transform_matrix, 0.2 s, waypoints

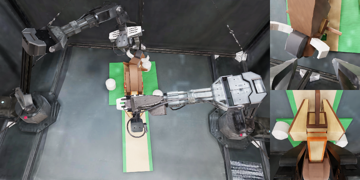R 58 0 110, 41 5 -91, -13 99 0, 31. L 321 39 140, -14 -27 -95, -13 96 -25, 62. Camera -260 -17 867, 44 2 -90, 8 -100 1
right matrix: -0.902 -0.126 0.413 0.058 -0.116 0.992 0.048 0.000 -0.416 -0.005 -0.909 0.110; gripper: 0.031
left matrix: -0.980 -0.134 -0.145 0.321 -0.092 0.959 -0.268 0.039 0.175 -0.249 -0.953 0.140; gripper: 0.062

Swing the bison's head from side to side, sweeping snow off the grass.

right gripper: 0.000
left matrix: -0.983 -0.119 -0.142 0.302 -0.077 0.959 -0.272 0.005 0.169 -0.256 -0.952 0.133; gripper: 0.063
